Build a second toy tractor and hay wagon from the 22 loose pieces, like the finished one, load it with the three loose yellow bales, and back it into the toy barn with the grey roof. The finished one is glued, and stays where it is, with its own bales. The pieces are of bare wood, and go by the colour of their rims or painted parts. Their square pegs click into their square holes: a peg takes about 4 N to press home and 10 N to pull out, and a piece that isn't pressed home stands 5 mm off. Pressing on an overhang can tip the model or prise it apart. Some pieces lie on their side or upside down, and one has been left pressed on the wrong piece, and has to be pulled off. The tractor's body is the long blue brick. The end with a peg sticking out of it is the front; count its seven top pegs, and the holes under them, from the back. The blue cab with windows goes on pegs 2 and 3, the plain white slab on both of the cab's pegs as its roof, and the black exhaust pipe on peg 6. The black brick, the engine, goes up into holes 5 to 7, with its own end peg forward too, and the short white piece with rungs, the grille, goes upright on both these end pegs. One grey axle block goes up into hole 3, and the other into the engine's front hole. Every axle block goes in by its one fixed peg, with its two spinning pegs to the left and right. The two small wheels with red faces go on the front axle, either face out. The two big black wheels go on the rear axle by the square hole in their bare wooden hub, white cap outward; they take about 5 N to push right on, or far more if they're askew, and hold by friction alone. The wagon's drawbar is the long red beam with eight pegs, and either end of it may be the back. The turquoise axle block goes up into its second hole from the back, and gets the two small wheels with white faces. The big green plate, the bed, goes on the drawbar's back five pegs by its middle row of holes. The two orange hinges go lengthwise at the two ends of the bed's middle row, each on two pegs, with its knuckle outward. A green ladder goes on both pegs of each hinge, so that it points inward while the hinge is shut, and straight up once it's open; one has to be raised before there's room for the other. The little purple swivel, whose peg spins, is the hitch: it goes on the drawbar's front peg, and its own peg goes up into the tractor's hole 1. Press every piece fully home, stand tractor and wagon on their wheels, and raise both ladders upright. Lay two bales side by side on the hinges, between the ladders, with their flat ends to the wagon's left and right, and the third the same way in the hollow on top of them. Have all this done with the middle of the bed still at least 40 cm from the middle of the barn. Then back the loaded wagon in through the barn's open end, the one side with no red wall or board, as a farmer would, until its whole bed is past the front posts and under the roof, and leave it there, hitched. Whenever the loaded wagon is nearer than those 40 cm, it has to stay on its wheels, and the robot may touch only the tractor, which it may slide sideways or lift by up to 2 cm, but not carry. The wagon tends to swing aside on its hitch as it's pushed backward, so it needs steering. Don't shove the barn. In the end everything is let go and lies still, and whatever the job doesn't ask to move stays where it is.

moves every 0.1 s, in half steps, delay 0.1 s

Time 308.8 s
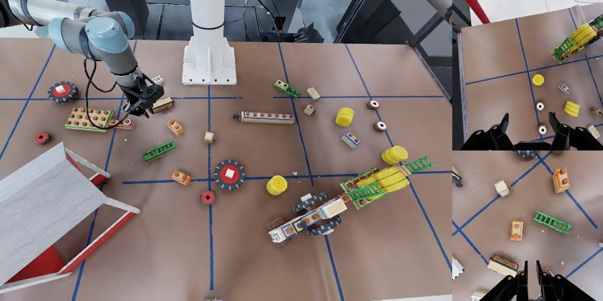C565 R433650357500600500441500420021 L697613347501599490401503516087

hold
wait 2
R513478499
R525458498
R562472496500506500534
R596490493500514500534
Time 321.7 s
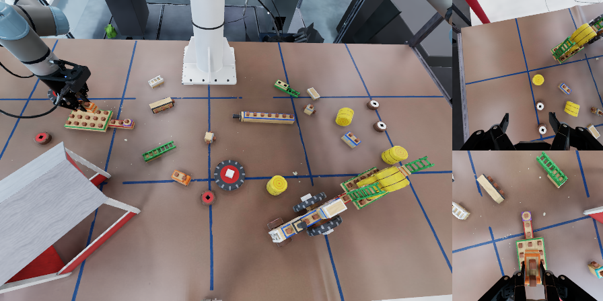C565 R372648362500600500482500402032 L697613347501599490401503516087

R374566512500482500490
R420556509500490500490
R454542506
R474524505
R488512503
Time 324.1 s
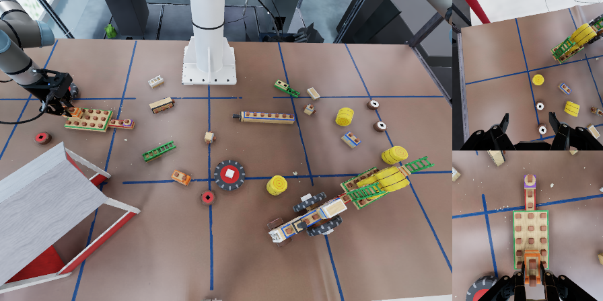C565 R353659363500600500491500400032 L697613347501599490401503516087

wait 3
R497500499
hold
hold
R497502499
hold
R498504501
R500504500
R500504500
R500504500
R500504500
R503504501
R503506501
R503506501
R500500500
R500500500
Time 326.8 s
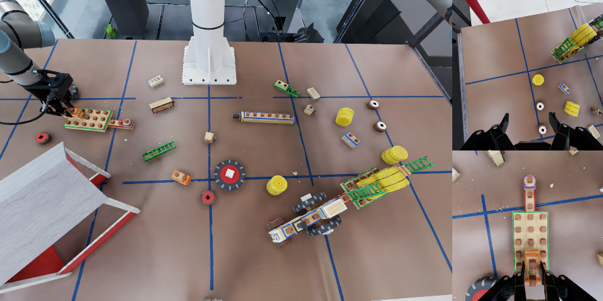C565 R354659363500600500491500400032 L697613347501599490401503516087

R497498502
R497500502
R497500502
hold
hold
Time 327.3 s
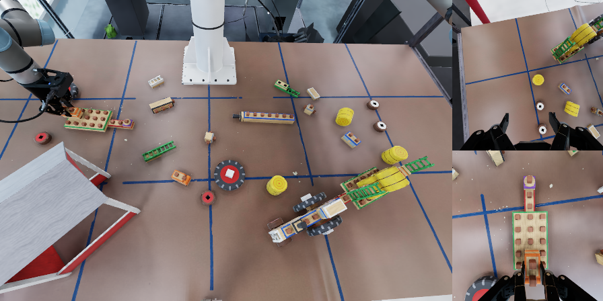C565 R354658363499600498491498400032 L697613347501599490401503516087

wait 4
R500500500
R498500501503500501490
R498502501
hold
R502504499
R501506497
R501506497
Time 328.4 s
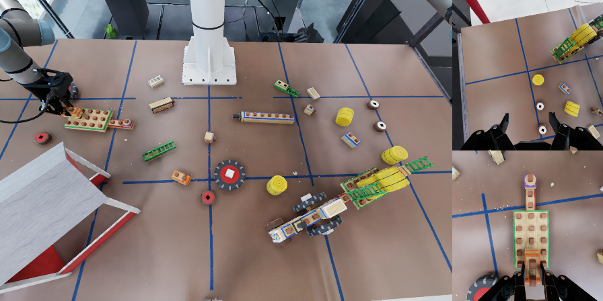C565 R353658363499600499491499400032 L697613347501599490401503516087

R501506497
R502506499
R502506499
R502506499
R502506499
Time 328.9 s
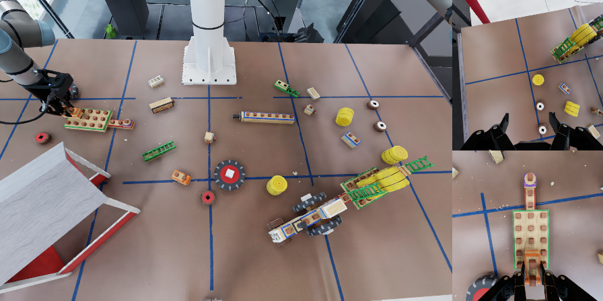C565 R353659363499600500491500400032 L697613347501599490401503516087

R502506499
R502506499
R502506499
R502506499
R500506500
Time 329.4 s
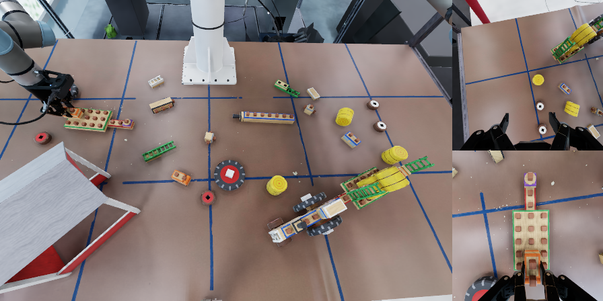C565 R353660363499600500491500400032 L697613347501599490401503516087

R500506500
R502508499
R502508499
R502506499
R502506499
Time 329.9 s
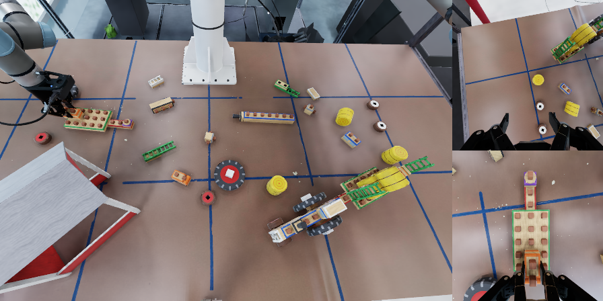C565 R353661363499600500491500400032 L697613347501599490401503516087

R502506499
R502508499
R500508500
R500508500
R500508500
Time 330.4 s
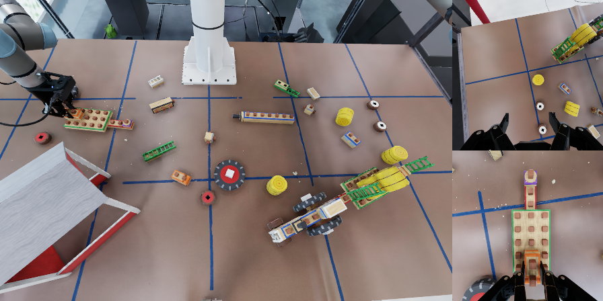C565 R353662363499600500491499400032 L697613347501599490401503516087

R500508500
R500506500
R502506499
R500500500
hold
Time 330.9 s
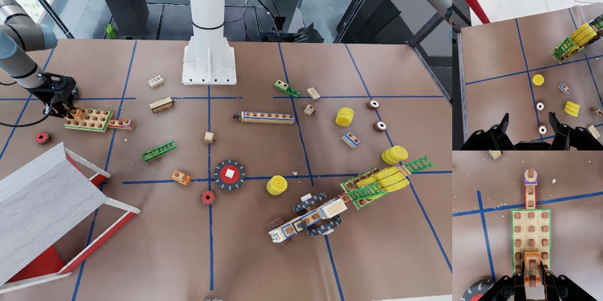C565 R353662363499600499491499400032 L697613347501599490401503516087

hold
R498496501
R498494501
R498494501
R498494501500500500524
R498494501500500500524
R498496501500500500524
R498496501500500500524
R500498500500500500513
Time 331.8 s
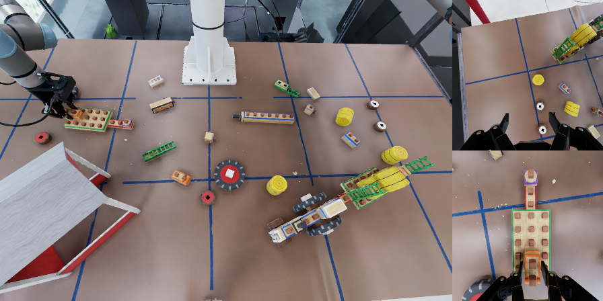C565 R353662363499600499491499400049 L697613347501599490401503516087

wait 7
R510470494
R520440490
R567432464500504500500
R611436440500506500500
R651454417500510500500
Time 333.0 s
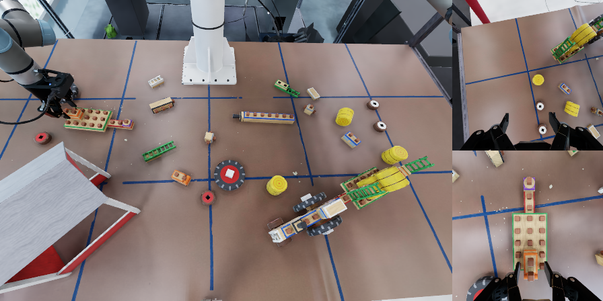C565 R356657362499600500490499400055 L697613347501599490401503516087

R678470403499512498500
R691482394499516498500
R699490392499518498500
R700494389500520500500
R703496387500520500500
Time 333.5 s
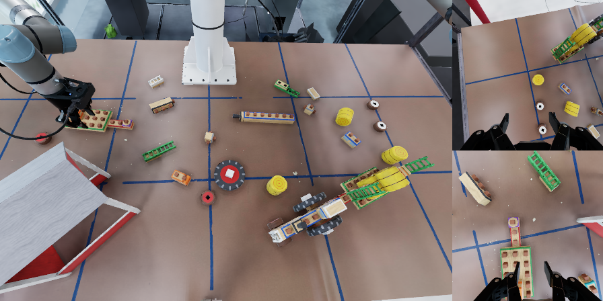C565 R382652348499600499484499401055 L697613347501599490401503516087

R704496388500520500500
R704496388500522500500
R704496388502522499500
R704496388502522499500
R706494387502522499500
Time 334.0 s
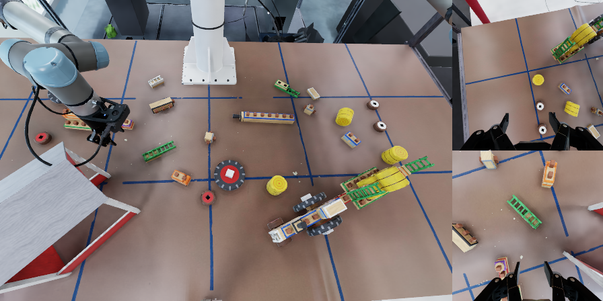C565 R412652331499600500473499404055 L697613347501599490401503516087

R706492387500520500500
R704492388500520500500
R704492388500518500500
R691498394500516500500
R679502402500514500500
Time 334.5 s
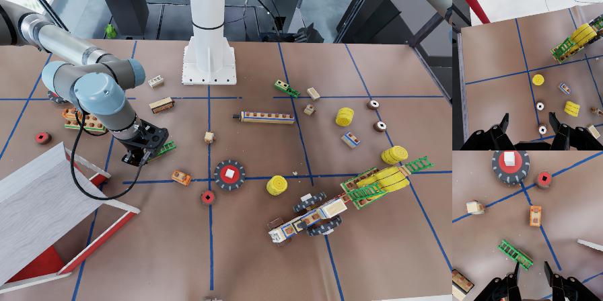C565 R442652314500600500463500407055 L697613347501599490401503516087

R645522422500510500500
R613540439500506500500
R573538462
R545532478
R524520489
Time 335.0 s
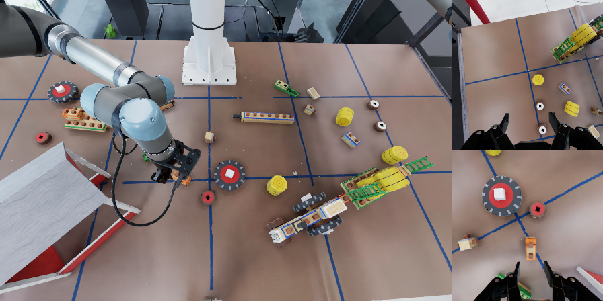C565 R462654303500600500459500409055 L697613347501599490401503516087

R512510497
R506506498
R504502500
hold
hold
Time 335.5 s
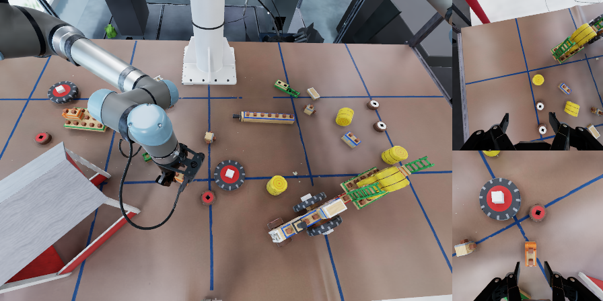C565 R465657301500600500459500409055 L697613347501599490401503516087

hold
hold
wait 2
R500532500500500500487
R501564502500500500487
R500582500500500500487
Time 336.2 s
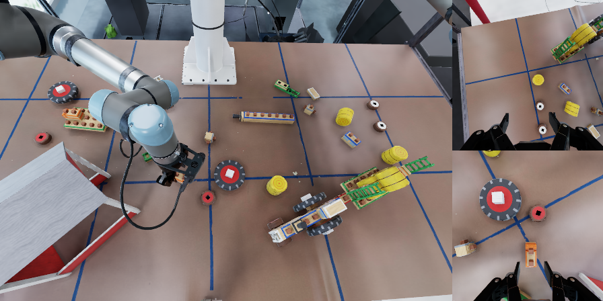C565 R465658301500600500459500409055 L697613347501599490401503516087

R501588502
R500572500500500500493
R500554500500500500495
R500534500500500500495
R500520500500500500495
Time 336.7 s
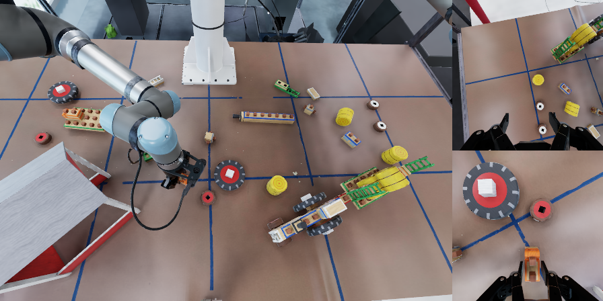C565 R465669302500600500459500409040 L697613347501599490401503516087

R500512500500500500487
R500506500500500500487
R500502500500500500487
hold
R498500501500500500492
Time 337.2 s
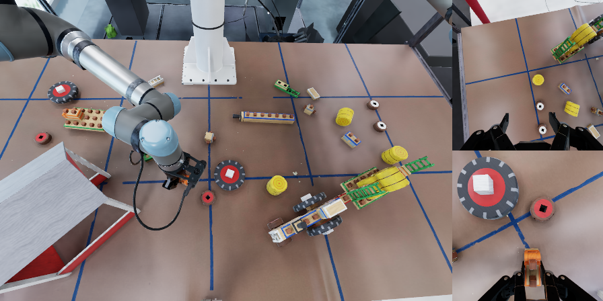C565 R465671301500600500459500409032 L697613347501599490401503516087

R498500501500500500492
R498500501500500500492
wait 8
R493470504
R487440509
R446428535500496500490
R406426558500494500490
R369440584500490500490
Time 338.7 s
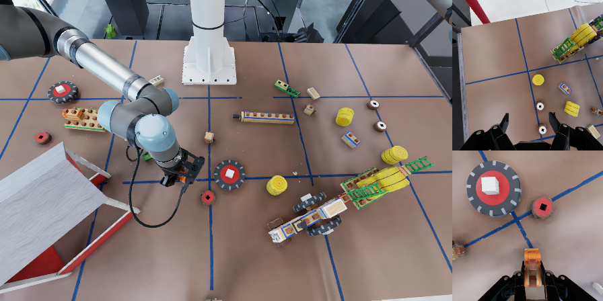C565 R463666304500600500459500409032 L697613347501599490401503516087

R344454602499486498490
R329466612499482498490
R323472616499480498490
R320476620499478498490
R320478623500476500490
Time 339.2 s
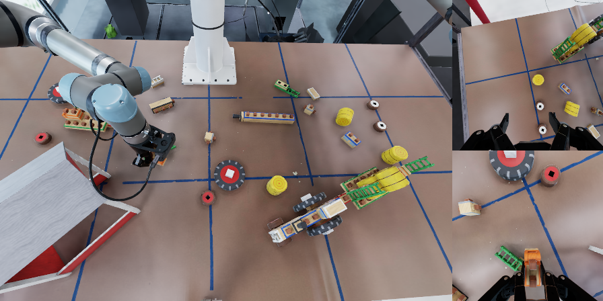C565 R440660318500600500466500406032 L697613347501599490401503516087

R321478624500474500490
R321478624500474500490
R321476624499474498490
R321476624499476498490
R322476623499478498490
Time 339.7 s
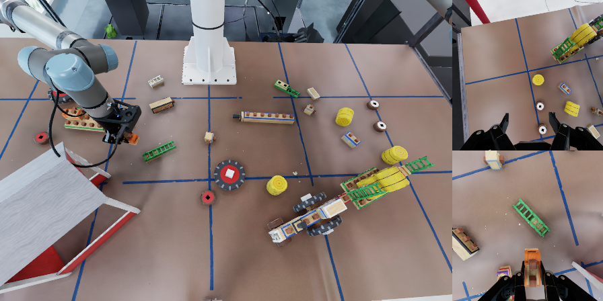C565 R412657337500600500478500402032 L697613347501599490401503516087

R323476621499478498490
R335480613499482498490
R347484605500484500490
R377502586500488500490
R403522567500492500490
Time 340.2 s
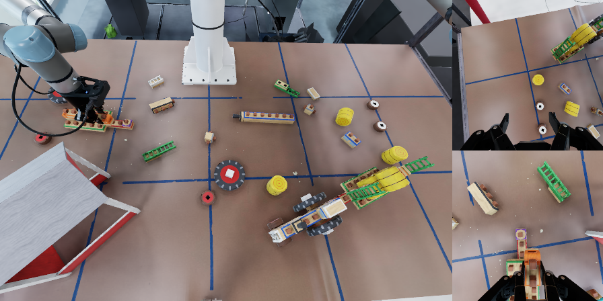C565 R386654355500600500488500401032 L697613347501599490401503516087

R437524543
R464520525
R480514513
R489508505
R494504502
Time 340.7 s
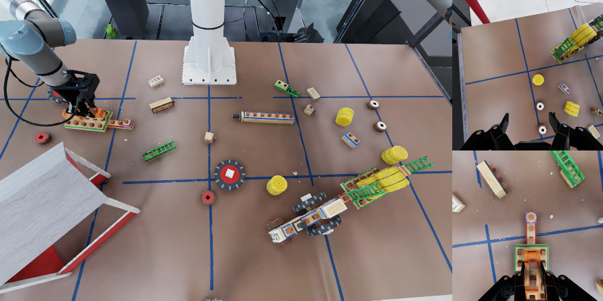C565 R377657361501600500491500400032 L697613347501599490401503516087

R497502499
hold
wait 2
R501508497
R502516496
R502516496
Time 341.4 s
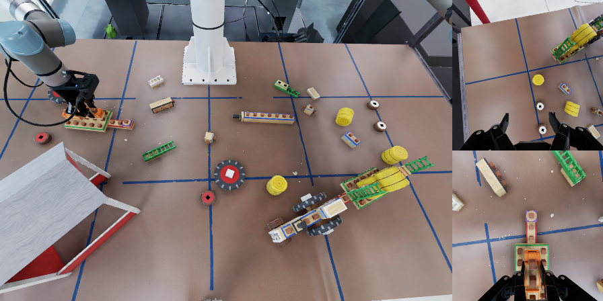C565 R376657362500600500491500400032 L697613347501599490401503516087

R503512498
R503506498
R504502500
R504500500
hold
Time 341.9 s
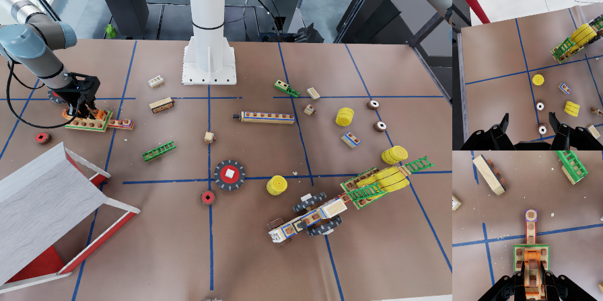C565 R376659361500600500491500400032 L697613347501599490401503516087

hold
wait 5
R498500501497502499490
R496502500
R497502499
R496504500
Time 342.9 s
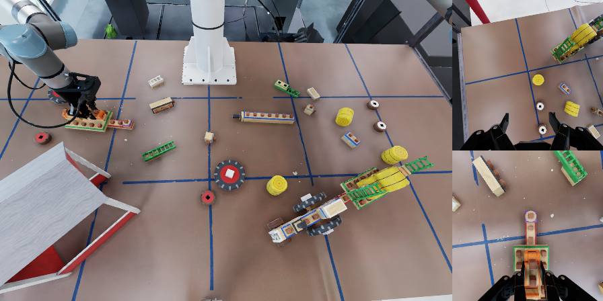C565 R377659361501600500491500400032 L697613347501599490401503516087

R498504501
R498504501
R497506502
R496506500
R496506500
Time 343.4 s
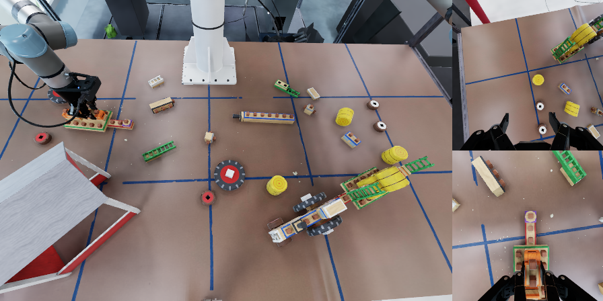C565 R377659361501600499490499400032 L697613347501599490401503516087

R496506500
R497506499
R497504499
R498504501
R500504500
